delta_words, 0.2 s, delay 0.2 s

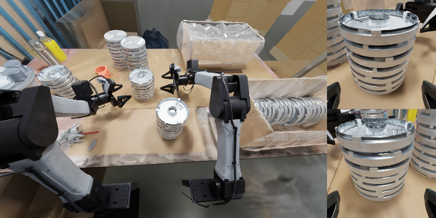R 12 447 476, -98 21 6, 6 0 100, 97. L -203 449 399, 75 21 63, 64 -1 -77, 97. Camera 548, 2 84 54, 100 -3 0

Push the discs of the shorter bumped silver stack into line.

R left 10 down 21 away 1 tipnear 1 tipleft 1 open 1 L right 1 down 17 away 15 tipaway 1 cw 1 tipright 3 open 1
